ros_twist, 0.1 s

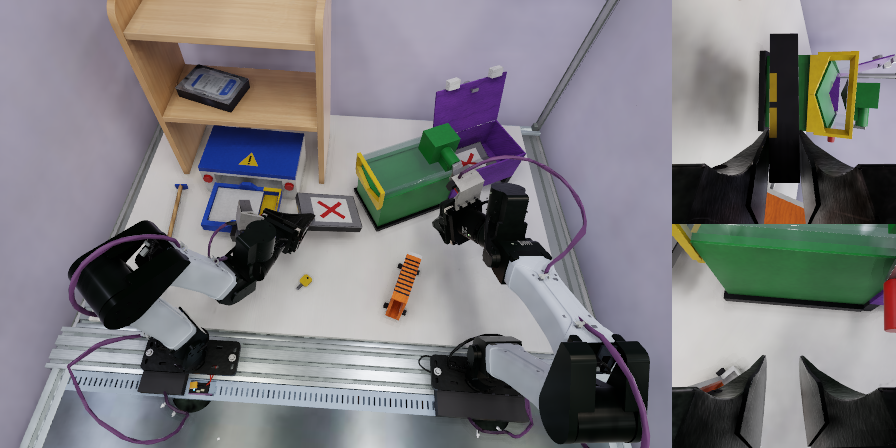R 306 -221 140, 73 45 -51, 53 -85 1, 26. L 304 86 110, 92 -30 -26, 18 -26 95, 20. Camera -180 0 888, 52 2 -85, 6 -100 2

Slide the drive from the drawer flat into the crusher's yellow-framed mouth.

right_twist: {linear: {x: 0.049, y: -0.120, z: -0.044}, angular: {x: 0.10, y: -0.05, z: -0.22}}
right_gripper: {position: 0.034}
left_twist: {linear: {x: 0.013, y: -0.105, z: -0.034}, angular: {x: -0.05, y: -0.11, z: 0.23}}
left_gripper: {position: 0.000}
